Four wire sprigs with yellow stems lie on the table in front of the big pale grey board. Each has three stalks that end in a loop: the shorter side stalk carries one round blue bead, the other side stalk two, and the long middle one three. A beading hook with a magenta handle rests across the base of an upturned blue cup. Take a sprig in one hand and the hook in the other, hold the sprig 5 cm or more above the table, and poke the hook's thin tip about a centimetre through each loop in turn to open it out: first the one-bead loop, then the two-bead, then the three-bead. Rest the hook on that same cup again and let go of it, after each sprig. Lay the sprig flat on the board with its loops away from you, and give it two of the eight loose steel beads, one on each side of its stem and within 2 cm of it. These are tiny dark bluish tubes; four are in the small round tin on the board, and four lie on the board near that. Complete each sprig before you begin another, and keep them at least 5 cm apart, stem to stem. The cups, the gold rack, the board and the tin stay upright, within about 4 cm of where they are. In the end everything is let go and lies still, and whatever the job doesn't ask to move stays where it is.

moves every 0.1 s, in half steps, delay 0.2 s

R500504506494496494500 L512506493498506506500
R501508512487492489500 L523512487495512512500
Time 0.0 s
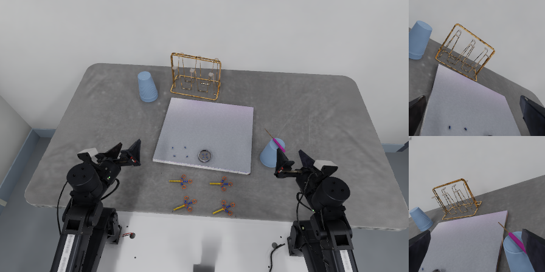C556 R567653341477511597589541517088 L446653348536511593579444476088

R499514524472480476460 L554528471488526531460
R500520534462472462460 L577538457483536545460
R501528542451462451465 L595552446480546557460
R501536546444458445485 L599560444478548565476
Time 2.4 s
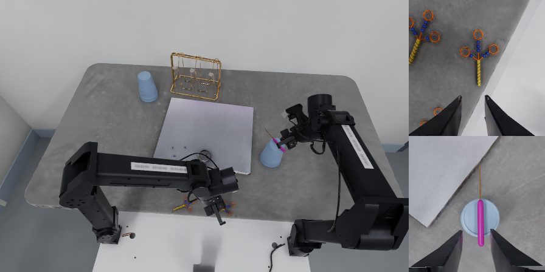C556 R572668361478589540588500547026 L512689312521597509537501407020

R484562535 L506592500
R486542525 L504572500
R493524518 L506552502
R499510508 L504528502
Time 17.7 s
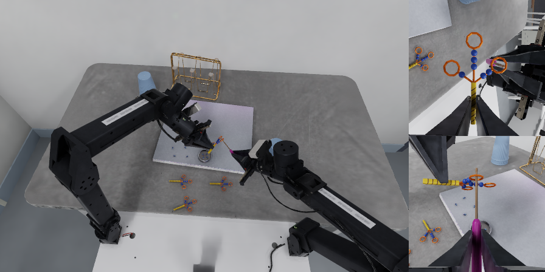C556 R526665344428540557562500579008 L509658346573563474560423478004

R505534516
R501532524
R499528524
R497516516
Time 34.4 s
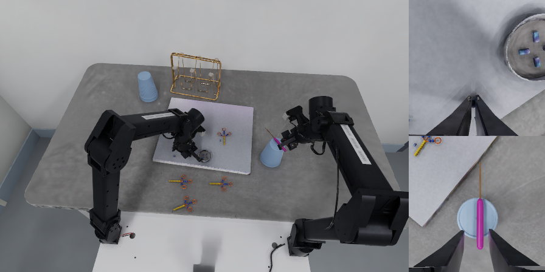C556 R573671361477589539587501549023 L487705366507600507566501425003

L500494496
L500482496
L514464499498496500498
L531446508502490498498
L573456521508474496498
L600476528510460495498
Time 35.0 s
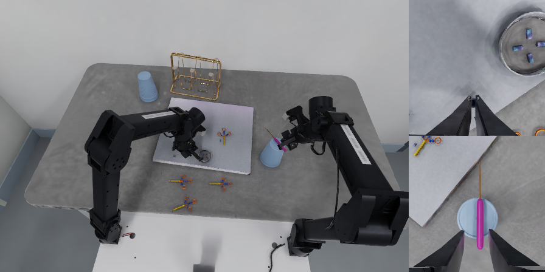C556 R573671361477589539587501549023 L488702366506600505567500425003

L628492536514448495498
L639492543516438495498
L623492548518434493498
L599492548516434493498
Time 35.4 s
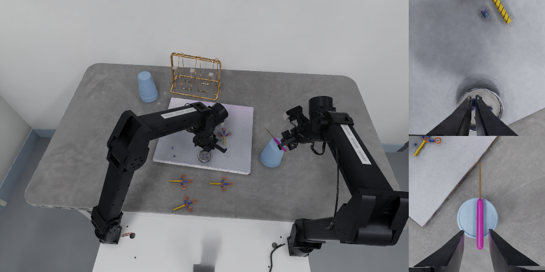C556 R573671361477589539587501549023 L510699371508599513581501442003

L553492551516438495498
L523494549516440497498
L502504538512454499498
L498514528510468499498
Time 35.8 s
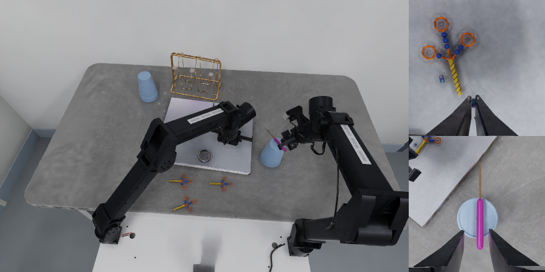C556 R573671361477589539587501549023 L528700379506597524597500475003

L495522518508482500498
L497522516508490500498
L497514514506494500498
L497502512506496502498
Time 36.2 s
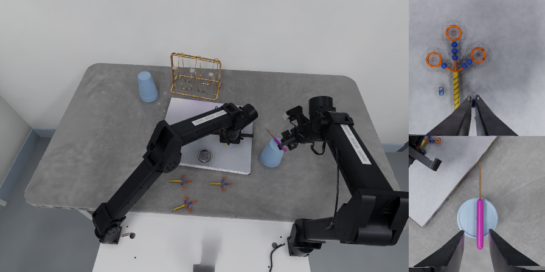C556 R573671361477589539587501549023 L528704382502596528600500491003

L495500510506496502498
L495500510506496502498
L495500508504496502498
L494500506
